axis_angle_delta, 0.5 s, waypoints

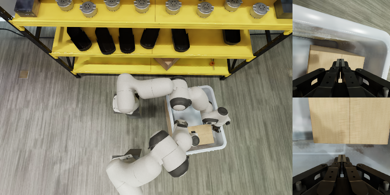R 431 -31 286, -6 7 -100, 10 -99 -8, 1. L 721 27 314, 18 -35 -92, 27 -88 39, 2. Camera 125 4 1648, 0 23 -97, 100 -2 0

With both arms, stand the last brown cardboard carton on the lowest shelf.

right position: 0.1 -0.1 0.1; rotation: -0.96 0.04 -0.27 0.1; gripper: 0.0
left position: 2.8 -0.8 -2.2; rotation: 0.21 -0.60 -0.77 9.1; gripper: 0.1
